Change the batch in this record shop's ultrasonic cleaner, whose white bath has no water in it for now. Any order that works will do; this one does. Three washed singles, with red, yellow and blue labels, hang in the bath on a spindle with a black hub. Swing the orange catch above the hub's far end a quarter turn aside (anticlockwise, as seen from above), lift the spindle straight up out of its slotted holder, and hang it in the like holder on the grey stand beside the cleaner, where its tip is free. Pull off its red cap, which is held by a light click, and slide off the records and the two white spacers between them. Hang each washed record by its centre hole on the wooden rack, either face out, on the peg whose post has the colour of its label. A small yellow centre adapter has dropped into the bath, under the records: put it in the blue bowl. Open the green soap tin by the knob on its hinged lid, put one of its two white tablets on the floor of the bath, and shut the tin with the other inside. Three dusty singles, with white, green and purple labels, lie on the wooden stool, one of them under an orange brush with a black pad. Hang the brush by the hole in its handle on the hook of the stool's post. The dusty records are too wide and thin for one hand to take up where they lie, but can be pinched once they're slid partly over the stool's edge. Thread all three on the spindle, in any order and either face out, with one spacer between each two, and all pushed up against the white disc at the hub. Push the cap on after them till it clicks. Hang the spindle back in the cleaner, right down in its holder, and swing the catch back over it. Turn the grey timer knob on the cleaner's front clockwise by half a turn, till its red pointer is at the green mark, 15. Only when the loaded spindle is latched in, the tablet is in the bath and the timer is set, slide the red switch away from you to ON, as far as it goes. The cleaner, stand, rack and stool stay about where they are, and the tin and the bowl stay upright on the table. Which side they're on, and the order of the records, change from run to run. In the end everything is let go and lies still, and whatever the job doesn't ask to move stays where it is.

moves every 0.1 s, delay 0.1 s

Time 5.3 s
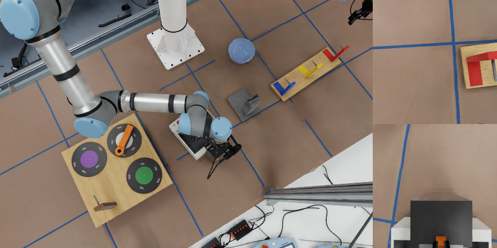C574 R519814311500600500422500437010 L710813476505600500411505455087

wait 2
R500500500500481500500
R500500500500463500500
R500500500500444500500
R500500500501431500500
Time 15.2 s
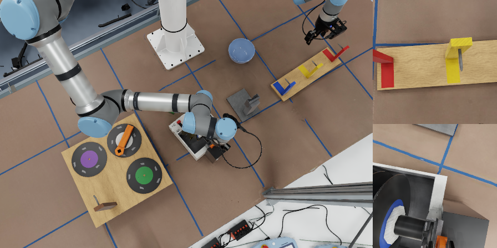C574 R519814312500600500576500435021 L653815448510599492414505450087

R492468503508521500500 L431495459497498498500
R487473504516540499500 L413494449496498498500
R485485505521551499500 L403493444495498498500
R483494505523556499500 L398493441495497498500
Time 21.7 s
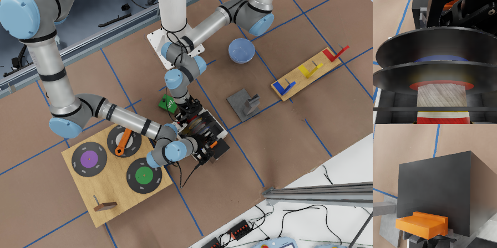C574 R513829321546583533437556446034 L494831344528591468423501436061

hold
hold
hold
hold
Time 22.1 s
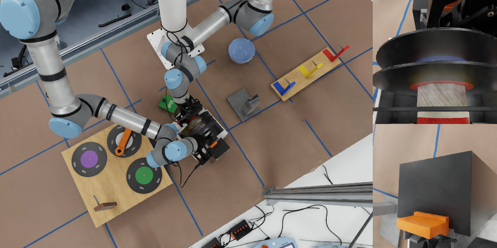C574 R513829321546583532437556446034 L494830344528590467423501436061

hold
R499491499 L500492500
R500482499501500501490 L500482500501500501490
R500473499 L500474500
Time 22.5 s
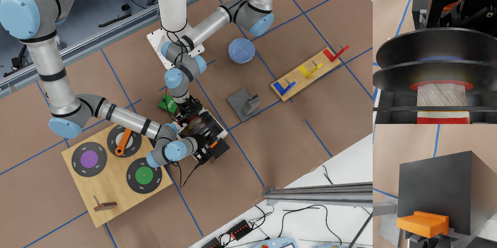C574 R513828321546583532437556446034 L494829344527590467423500437061

R500467499 L501468500
R500463499 L501463499
R500461499 L500460499
R500457500501500501490 L501454500502499501490
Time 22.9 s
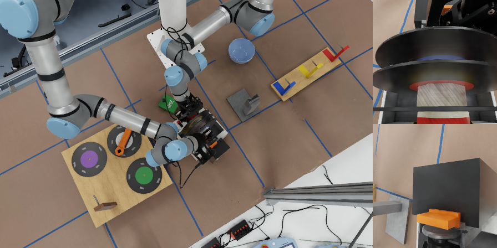C574 R513820321545583533437556446034 L494822344527591468423500437061

R501453501503500502490 L501448501504500502490
R507454507503500502490 L508450508504500502490
R513457513503501502490 L514453514504501503490
R526471525 L527468527502502502490
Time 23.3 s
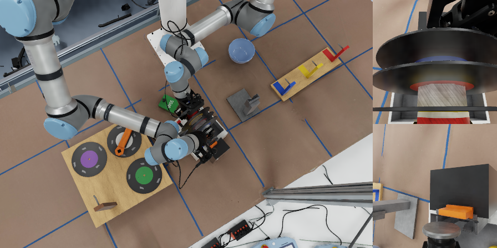C574 R514810322544583535436556448034 L495811345526592470423501437061

R537485535501503501490 L539484538
R543494541500503500490 L545495545501503500490
R545500545500504500490 L548501548
R545500545500504500490 L548501548501503500490
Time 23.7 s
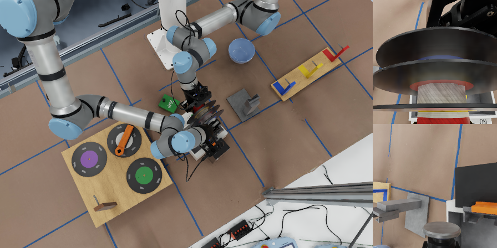C574 R522807331544583535434556449034 L503807354524592470421500439061

R545500545500504500490 L548501548501503500490
R544500544500503500490 L547500547500503500490
R544499544500503500490 L547500546500503500490
R544499544500503500490 L547500546500503500490
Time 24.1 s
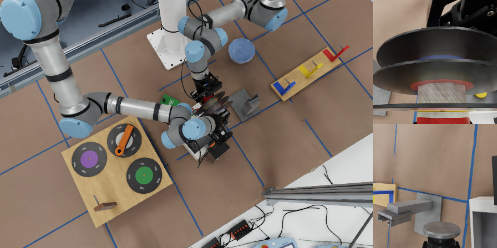C574 R533807341545583534433556451034 L514807365523592469419500441061

R544499544499503499490 L547500546500503500490
R544499543499504499490 L547500546501503499490
R544499544500504500490 L547500546501503499490
R544499543500504500490 L547500546501503499490
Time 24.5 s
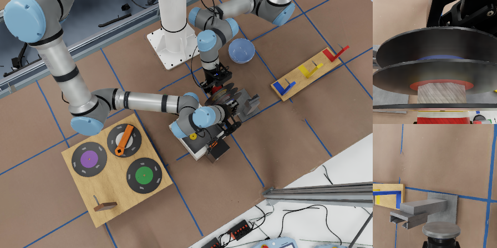C574 R543807352546583532432556453034 L525807376522592468418500443061

R544499544500503500490 L547499546501503500490
R544499544500503500490 L547499545
R544499544500503500490 L547499545500503500490
R543500543500503500490 L546500545
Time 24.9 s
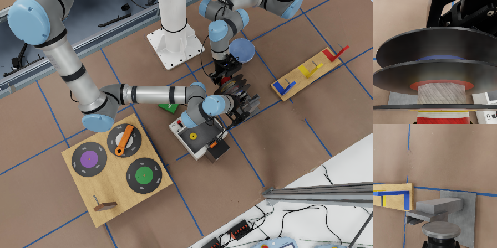C574 R553807362547583531430556455034 L536807387521592468416501445061

R543500543500503500490 L546500545500503500490
R539503539500503500490 L541502539
R534506534501503500490 L536504534501503500490
R522509522 L523507522502502501490
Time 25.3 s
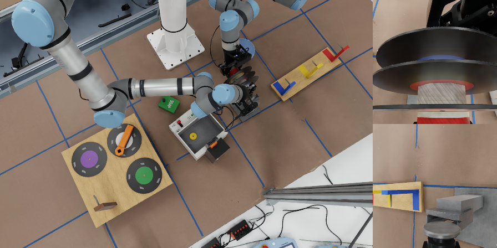C574 R563807372547583530429556457034 L546807398520592468415500448061

R512511511502501501490 L513509512
R505509505 L506508504
R502507501 L502505501
R501504500 L501504500
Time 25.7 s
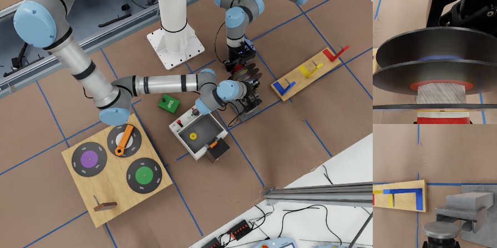C574 R566809375547583530428556458034 L549809401519593468414500449061

R501502500 L501503499
L501502499
L501502499
hold
